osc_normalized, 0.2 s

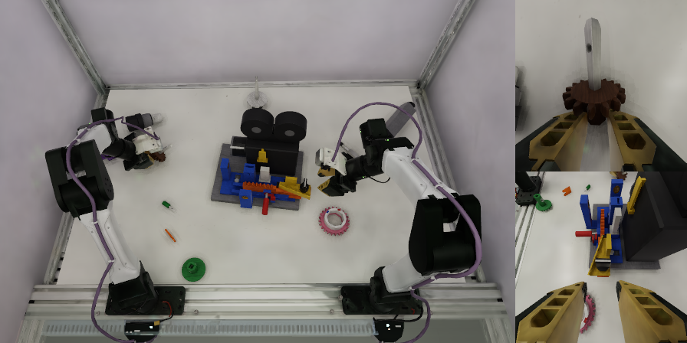R 287 -162 130, 8 71 -70, 99 -13 -1, 37. L 436 360 22, 30 -39 -87, -93 -33 -17, 24. Camera -159 -4 966, 49 2 -87, 0 -100 -2

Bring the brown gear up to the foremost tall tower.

[0.000, 0.000, 0.000, 0.000, 0.000, 0.000, 0.19, -0.009, -0.003, 0.030, -0.003, 0.007, 0.003, 1.00]
